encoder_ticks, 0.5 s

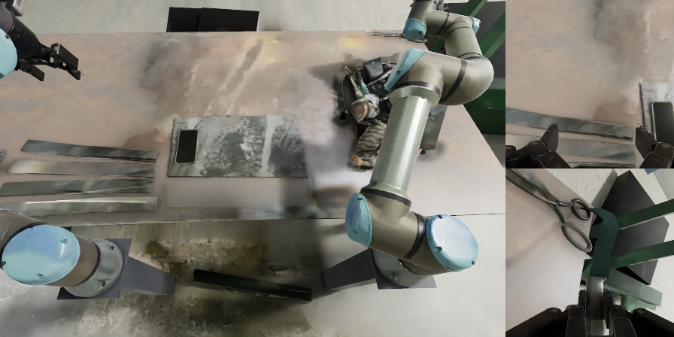R joints 66 -19 26 -135 -117 -229, 933 -836 132, 32 -63 -70, 16 -70 70, 22. L joints 71 -116 115 -106 -84 -198, 410 468 328, 31 1 -95, 1 -100 0, 87. Camera -114 0 749, 50 -2 -87, -3 -100 1
2804,1827,2346,515,717,-560,22,2853,730,3359,838,1095,-207,87

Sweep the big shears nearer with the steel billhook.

2823,1806,2393,516,690,-506,0,2853,730,3359,838,1095,-207,87
